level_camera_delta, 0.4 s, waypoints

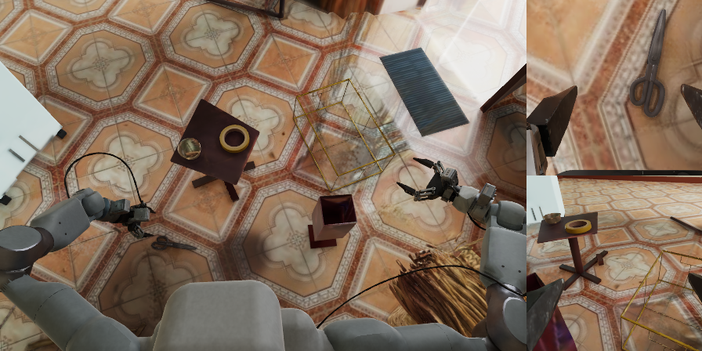R 442 1049 473, -76 25 60, 62 -1 79, 101. L -397 1362 391, 45 89 5, 5 3 -100, 85. Camera 1511, 1 92 40, 100 -1 0

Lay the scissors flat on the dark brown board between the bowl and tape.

R500500500 L479557472497527504499
